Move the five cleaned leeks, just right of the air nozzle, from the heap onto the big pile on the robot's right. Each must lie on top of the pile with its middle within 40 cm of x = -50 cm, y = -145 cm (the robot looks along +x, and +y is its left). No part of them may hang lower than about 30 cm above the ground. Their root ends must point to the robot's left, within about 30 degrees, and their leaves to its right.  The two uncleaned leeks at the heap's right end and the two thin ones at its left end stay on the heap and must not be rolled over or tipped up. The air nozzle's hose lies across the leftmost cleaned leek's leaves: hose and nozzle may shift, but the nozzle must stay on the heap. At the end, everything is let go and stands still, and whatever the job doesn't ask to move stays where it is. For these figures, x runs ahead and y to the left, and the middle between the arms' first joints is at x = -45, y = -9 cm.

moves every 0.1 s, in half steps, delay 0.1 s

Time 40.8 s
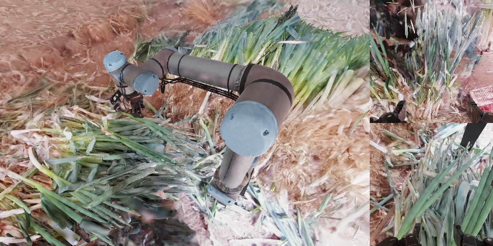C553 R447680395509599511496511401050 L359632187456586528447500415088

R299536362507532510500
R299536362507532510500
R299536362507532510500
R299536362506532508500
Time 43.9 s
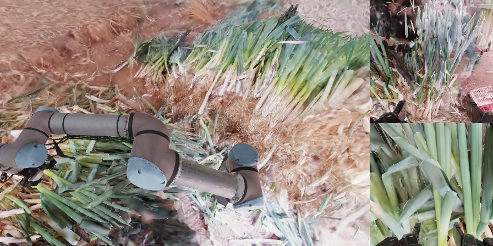C553 R355709332507598516450517415050 L359632187456586528447500415088

R495604506494500487500
R495598506496500491500
R496590505497500495500
R498572504
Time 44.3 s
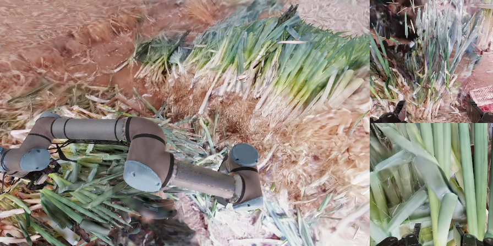C553 R354721332511598514451518415050 L359632187456586528447500415088

R499556506
R501540504
R499524506
R499514506
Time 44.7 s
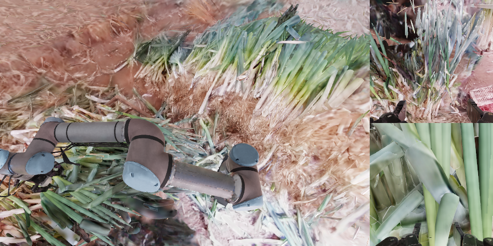C553 R354727332511598513451517415050 L359632187456586528447500415088

R499508506
R501504504
R501502504
R501502504
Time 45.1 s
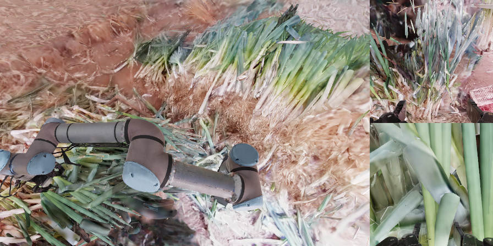C553 R354728332511598513451517415050 L359632187456586528447500415088

hold
hold
hold
hold
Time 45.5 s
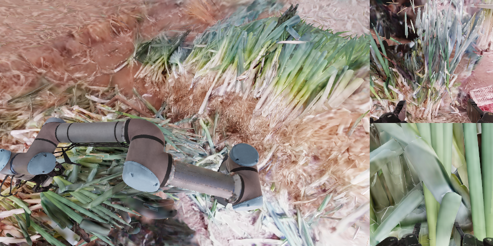C553 R354728333511598513450517415050 L359632187456586528447500415088

hold
R499498498500500500460
R499498498500500500460
R499498498500500500460
hold
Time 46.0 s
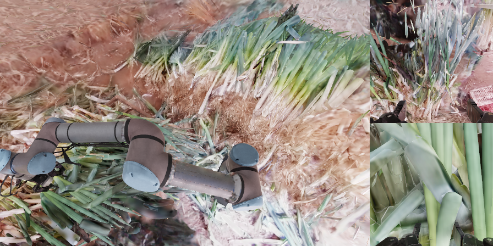C553 R354728333512598513451517415039 L359632187456586528447500415088

R499498498500500500462
R500498500500500500473
R502490499500500500474
R502484499500500500474
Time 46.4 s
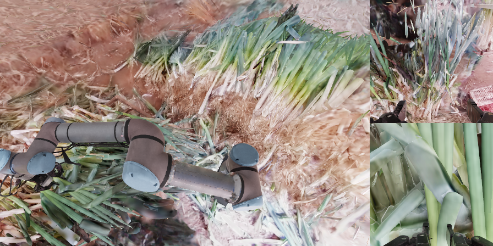C553 R354728333512598513451517415027 L359632187456586528447500415088

R504464499
R506444498
R514418502498498501490
R523398508
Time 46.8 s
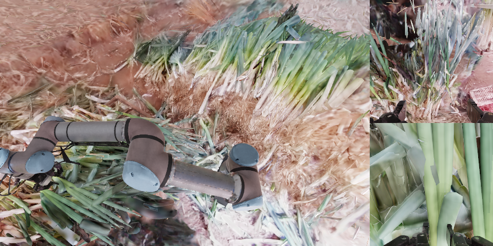C553 R355724332512598513451517415027 L359632187456586528447500415088

R530392518495496503490
R537392528493494505490
R536412531493494505490
R531428527493496505490
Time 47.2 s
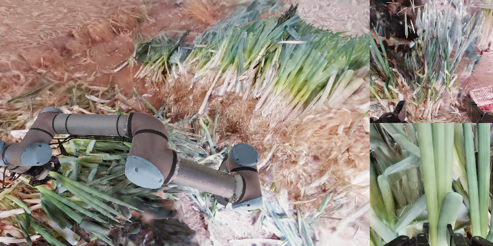C553 R358712334511599511452515414027 L359632187456586528447500415088

R522452521495498503490
R515470514
R508484509
R503490505
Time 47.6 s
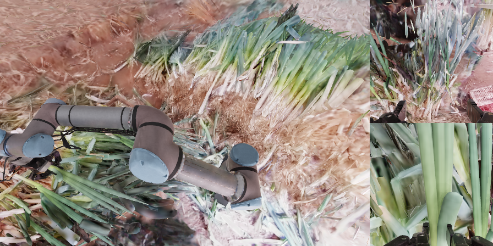C553 R361706336509599509453513413027 L359632187456586528447500415088

R502494503
R502496503
R502496503
hold
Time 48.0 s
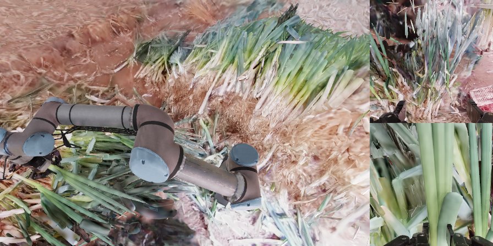C553 R361706337509599509453512413027 L359632187456586528447500415088

hold
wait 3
R505500507500498500490
R510498518
R523494540498494501490
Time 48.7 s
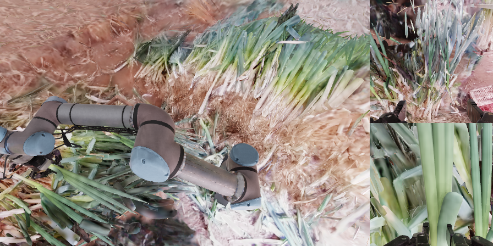C553 R361706337509599509453512413027 L359632187456586528447500415088

R535490561498492501490
R554484592498488501490
R571478616497484500490
R592472643496480501490
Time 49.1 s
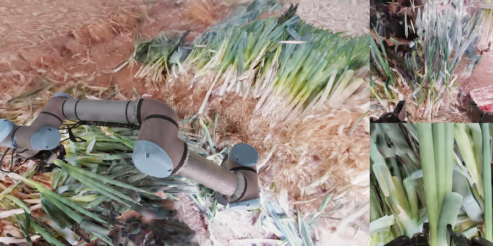C553 R366704346508599509456511411027 L359632187456586528447500415088

R607468664496476501490
R622466676496474501490
R631464682496472501490
R638462684496472501490
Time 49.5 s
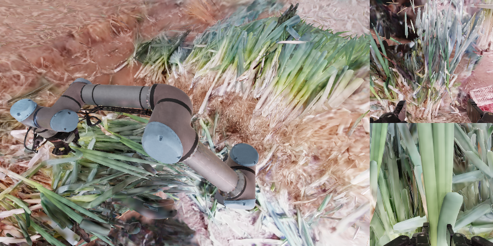C553 R379700366507599508465510407027 L359632187456586528447500415088

R644460682496472501490
R649458679496472501490
R652458677496470501490
R656458672497470500490
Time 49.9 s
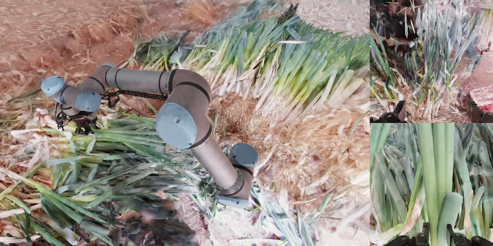C553 R396695388506600507477508403027 L359632187456586528447500415088

R659458669496468498490
R665456663496468498490
R668456661496468498490
R672454656496468498490
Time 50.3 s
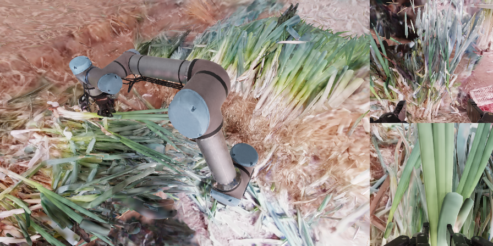C553 R415690409506600506490506401027 L359632187456586528447500415088

R675454654496468498490
R679454648496468498490
R683454643497468495490
R686452638497468495490
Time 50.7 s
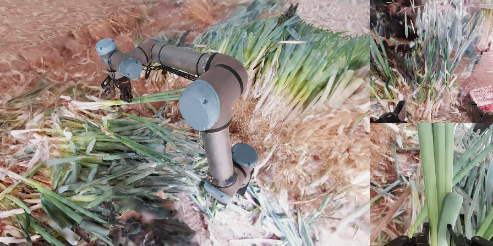C553 R436684428506600505503505400027 L359632187456586528447500415088

R689452634497466495490
R692452629497466495490
R694450625498466494490
R695450623498466494490
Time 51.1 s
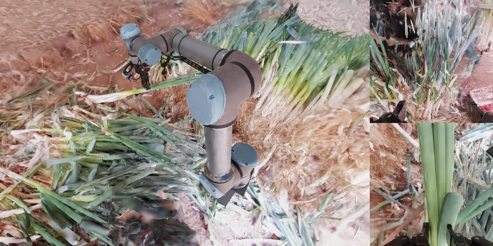C553 R459678444507600505517503402027 L359632187456586528447500415088

R697450622498466494490
R697450622498466494490
R697450622499466496490
R697450622499466496490
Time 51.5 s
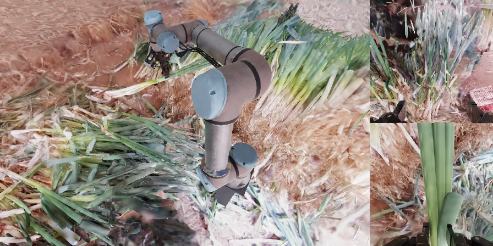C553 R483672459509599505531502405027 L359632187456586528447500415088

R698448623499466496490
R698448623499466496490
R698448623499466496490
R698448620501466494490
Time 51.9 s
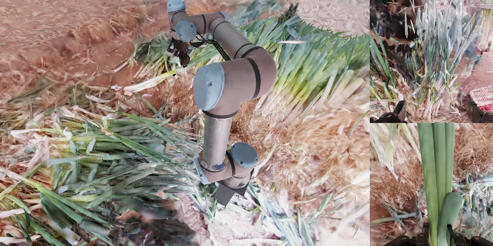C553 R506665474510599507545502411027 L359632187456586528447500415088

R699450622500466493490
R700452619500466493490
R702454618499466496490
R705456613499466496490
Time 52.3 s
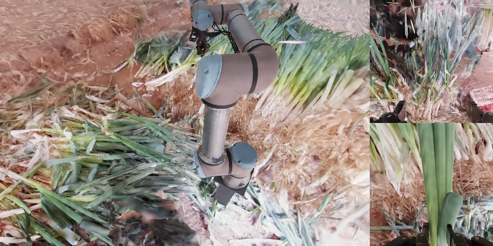C553 R530659489511599508557500418027 L359632187456586528447500415088

R709458611499468496490
R711460607499468496490
R713462603499468496490
R717466595499470496490
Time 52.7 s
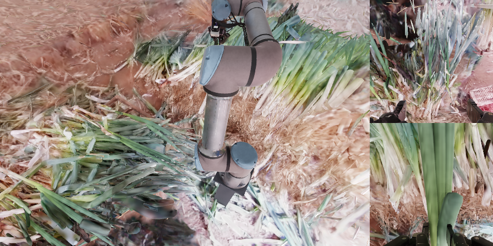C553 R555654502512599510568499427027 L359632187456586528447500415088

R721470590500470497490
R725476582500472497490
R728480575500472497490
R731486566500474497490
